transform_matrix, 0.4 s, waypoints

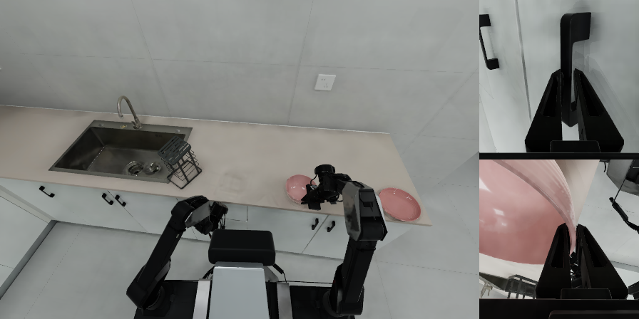R 367 -260 64, 19 36 -91, -98 1 -20, 5. L 396 180 -127, 67 19 -72, 74 -8 67, 9. Camera -97 -12 903, 64 4 -76, 4 -100 -2
right matrix: 0.064 -0.980 0.190 0.367 -0.934 0.008 0.357 -0.260 -0.352 -0.200 -0.915 0.064; gripper: 0.005
left matrix: -0.071 0.739 0.670 0.396 0.979 -0.077 0.188 0.180 0.191 0.669 -0.718 -0.127; gripper: 0.009

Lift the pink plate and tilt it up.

right matrix: 0.064 -0.980 0.187 0.365 -0.933 0.008 0.360 -0.265 -0.355 -0.198 -0.914 0.076; gripper: 0.032
left matrix: -0.079 0.729 0.680 0.385 0.979 -0.071 0.190 0.178 0.186 0.681 -0.708 -0.121; gripper: 0.026
